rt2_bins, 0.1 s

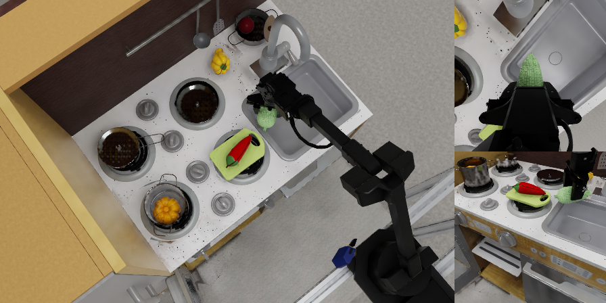R 422 -16 53, 5 -2 -100, -74 -67 -3, 42. Camera 198 284 1070, 19 -16 -97, -62 -79 1

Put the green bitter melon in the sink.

0 124 122 125 125 125 126 255
